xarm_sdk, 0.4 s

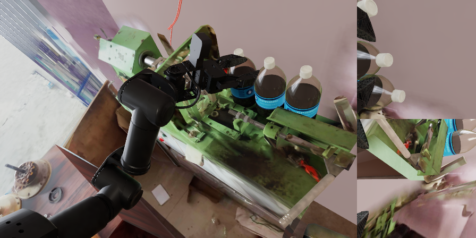R 374 -329 290, 78 23 -59, 28 -96 -1, 95. L 680 80 412, 77 -50 -39, -55 -84 0, 59. Camera 210 -136 961, 34 49 -80, 49 -82 -30
right.set_servo_cartesian([373.7, -328.7, 290.2, -179.5, -54.2, 15.7])
right.set_gripper_position(850)
left.set_servo_cartesian([679.9, 80.3, 411.8, -179.4, -66.9, -33.6])
left.set_gripper_position(534)

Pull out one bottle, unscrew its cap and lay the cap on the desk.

left.set_servo_cartesian([693.1, 70.7, 405.1, -178.9, -66.9, -34.1])
left.set_gripper_position(523)
